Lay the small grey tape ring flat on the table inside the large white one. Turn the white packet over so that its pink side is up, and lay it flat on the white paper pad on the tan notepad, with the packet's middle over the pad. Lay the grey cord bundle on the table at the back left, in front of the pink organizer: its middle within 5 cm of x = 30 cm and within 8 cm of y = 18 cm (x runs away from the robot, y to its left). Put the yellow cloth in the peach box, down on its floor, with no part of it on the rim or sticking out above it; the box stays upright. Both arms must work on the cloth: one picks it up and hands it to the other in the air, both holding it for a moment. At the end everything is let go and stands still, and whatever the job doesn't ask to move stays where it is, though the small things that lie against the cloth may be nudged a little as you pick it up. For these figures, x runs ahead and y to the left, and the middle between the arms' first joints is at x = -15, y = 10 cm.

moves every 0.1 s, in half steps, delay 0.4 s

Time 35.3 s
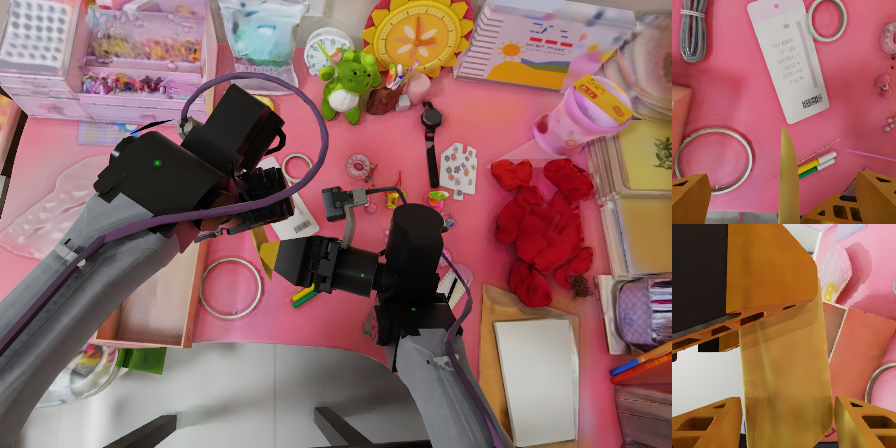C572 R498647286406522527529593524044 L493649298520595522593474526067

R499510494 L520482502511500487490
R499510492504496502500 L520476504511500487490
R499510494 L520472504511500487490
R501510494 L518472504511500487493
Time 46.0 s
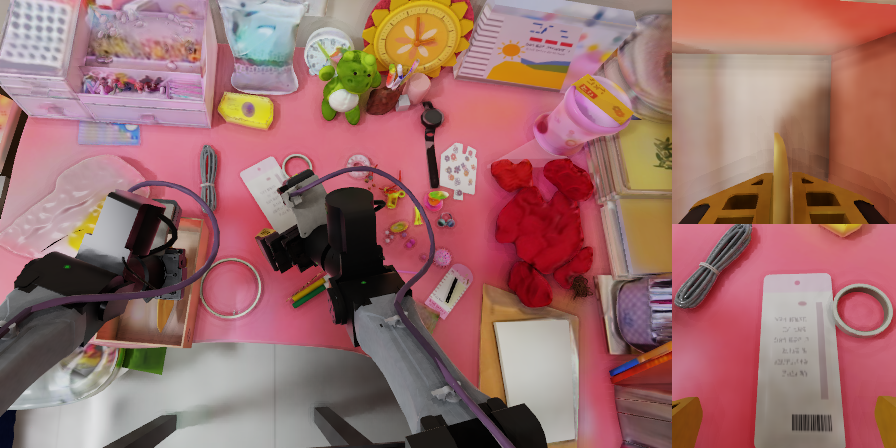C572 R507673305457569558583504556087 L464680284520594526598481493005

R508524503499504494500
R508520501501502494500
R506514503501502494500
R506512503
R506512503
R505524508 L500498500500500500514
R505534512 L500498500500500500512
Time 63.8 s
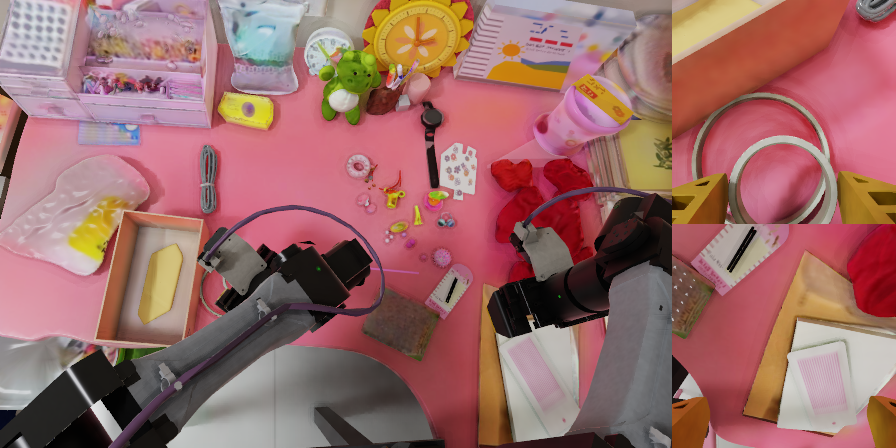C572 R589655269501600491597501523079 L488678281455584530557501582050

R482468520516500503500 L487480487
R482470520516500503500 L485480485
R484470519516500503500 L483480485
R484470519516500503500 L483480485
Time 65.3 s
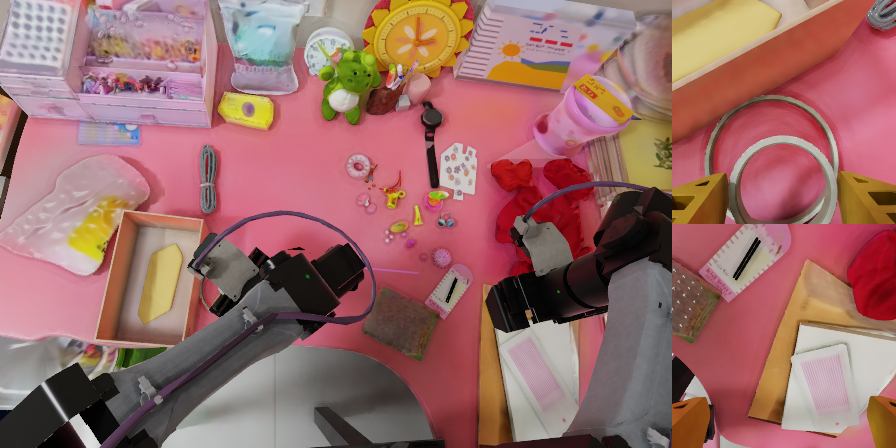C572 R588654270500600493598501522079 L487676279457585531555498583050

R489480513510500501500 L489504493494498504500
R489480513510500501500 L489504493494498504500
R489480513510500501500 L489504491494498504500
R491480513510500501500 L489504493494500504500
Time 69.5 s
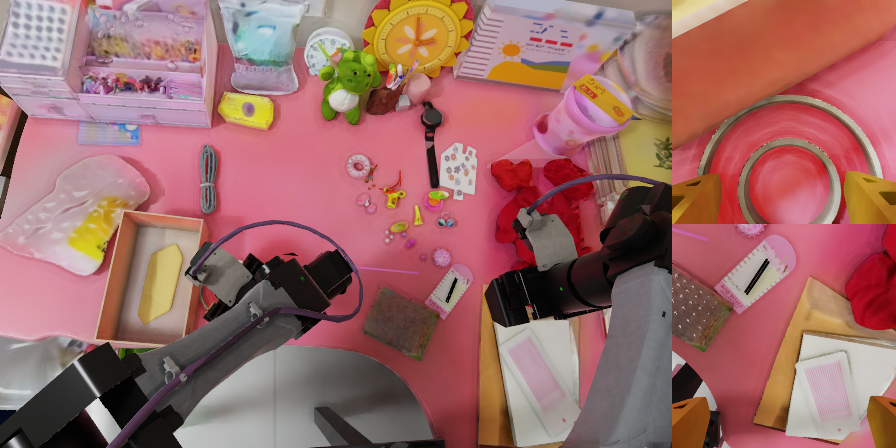C572 R586650272499600499598501522079 L484684278454585527553502585057

L434398500477534490500
L436418501477540486500
L444436501477542486500
L469470495481534494500
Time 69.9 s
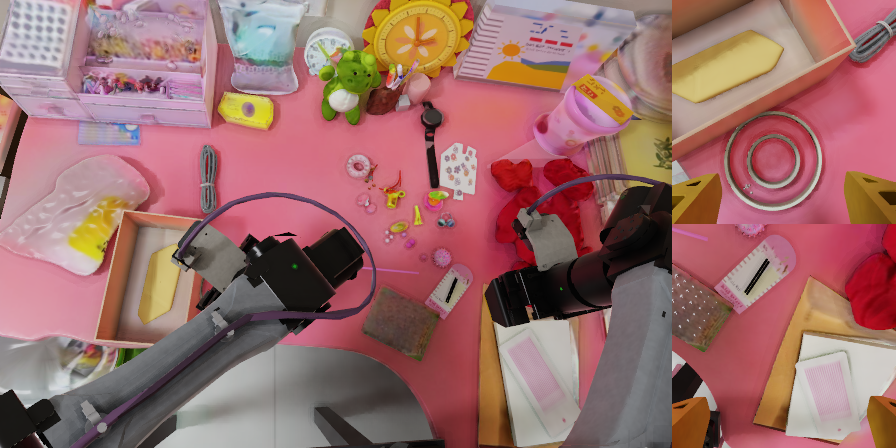C572 R586650272499600499598501522079 L484662280459586530554496584057

L491494493486526499500
L505508492490520501500
L508510495492514501500
L508508497494510501500
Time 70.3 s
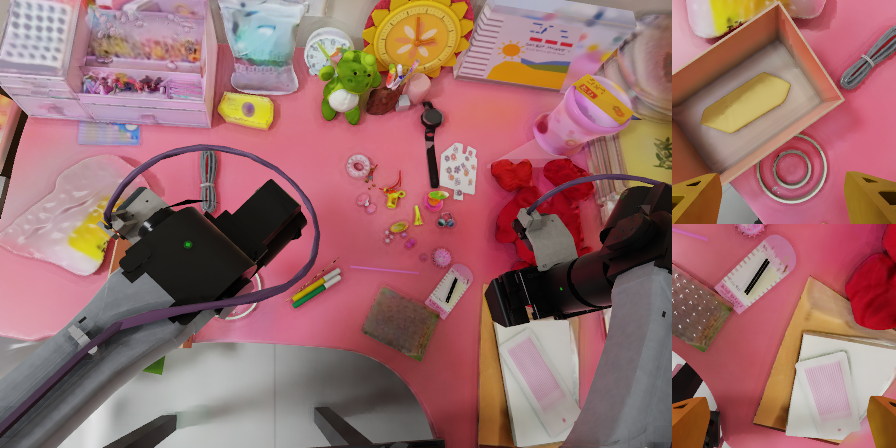C572 R586650272499600499598501522079 L473647282470591528563497578057

L508506499498508500500
L508506499498508500500
L508504501498508500500
L506504501498506500500
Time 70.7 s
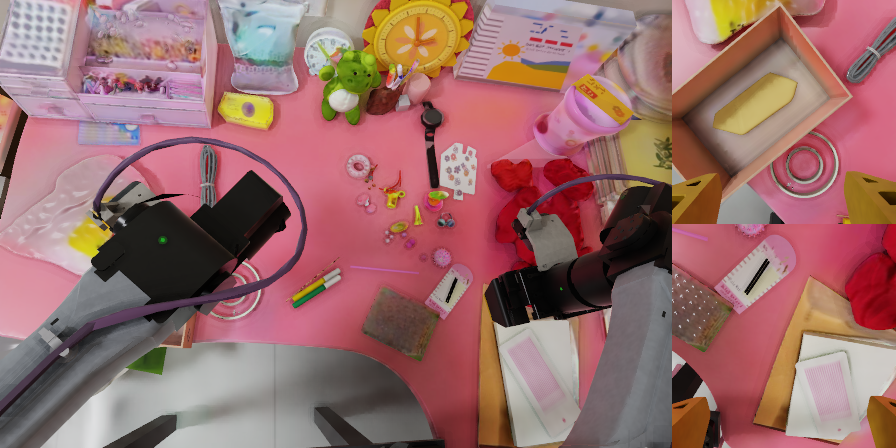C572 R586650272499600499598501522079 L471646281472593526568500574057

L506504501498506500500
L508504501498506500500
L508504501500508500500
L508504501500506500500
L508504501500506500500
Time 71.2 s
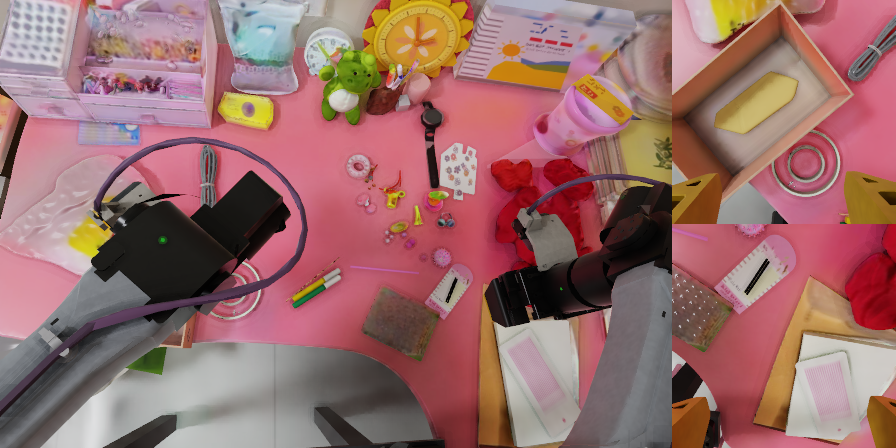C572 R586650272499600499598501522079 L471646281472593525568501573057

L508504501500506500500
L508504501500506498500
L506504503500506500500
L506504503
L506504503
L506504503
L506504503
L506504503
L506504503
L506504503
L506502503
L506502503
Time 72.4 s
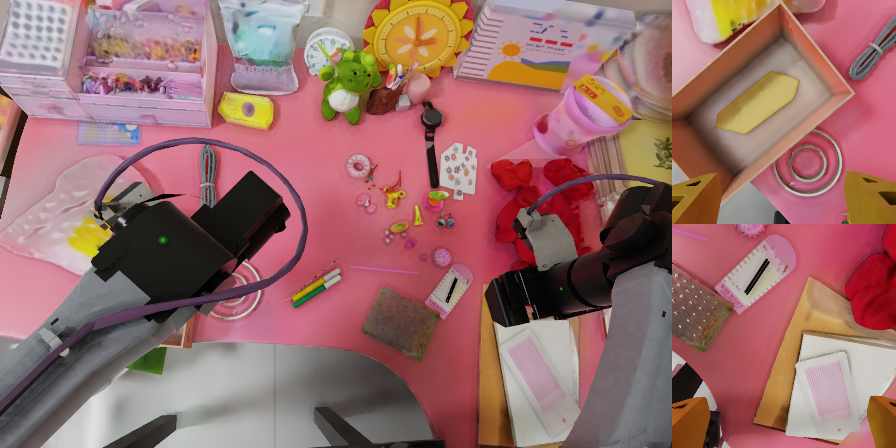C572 R586650272499600499598501522079 L471646281472593525569501573057

L506502505
L508502505
L508502505
L506502505
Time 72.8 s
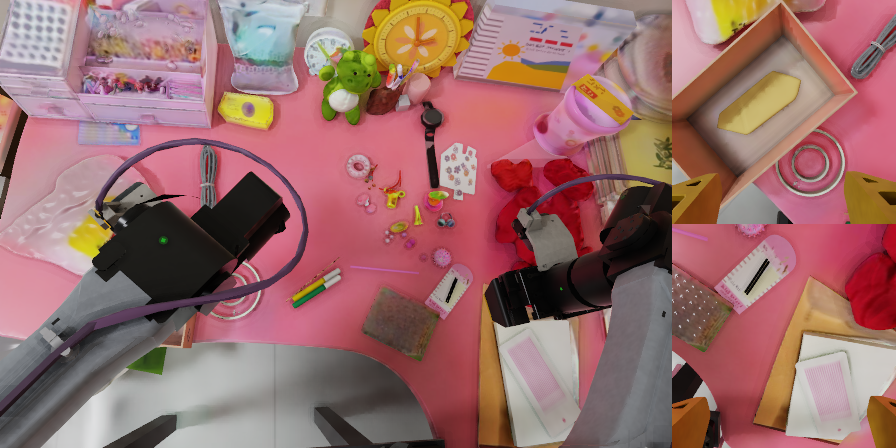C572 R586650272499600499598501522079 L471647280472593524569502572057

L506502505
L506502505
L506500505
L508500505
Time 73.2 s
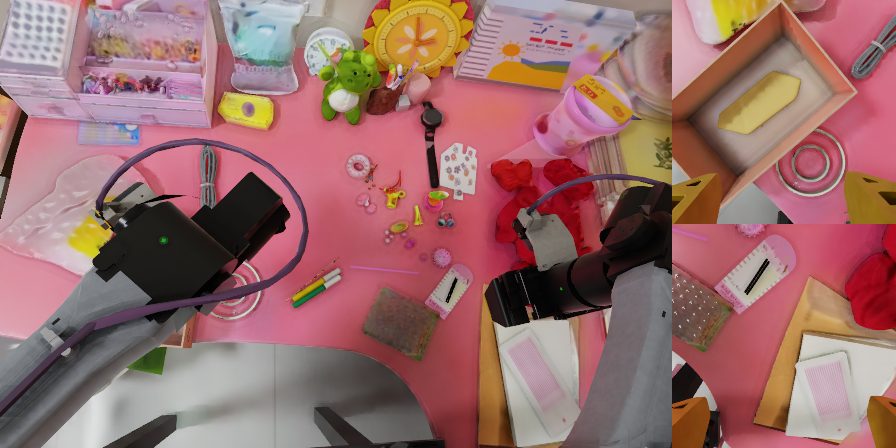C572 R586650272499600499598501522079 L471647280472593525570502572057

L506500505
L506500503
L506500505
L506500503
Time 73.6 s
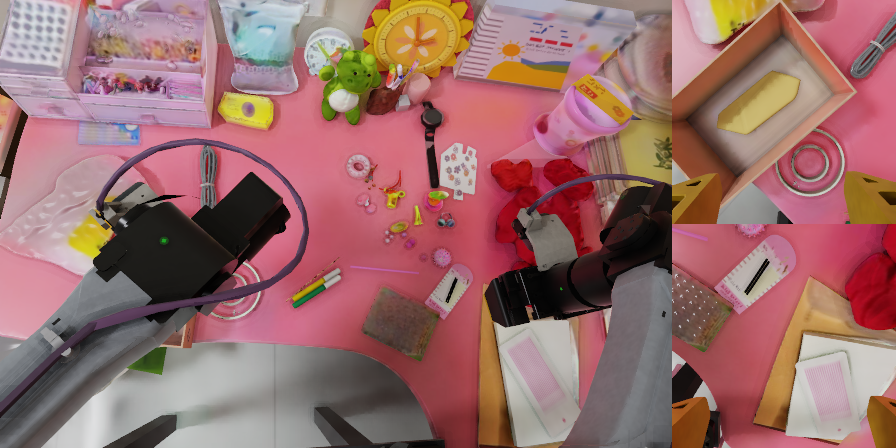C572 R586650272499600499598501522079 L471647280472593525570502572057

done
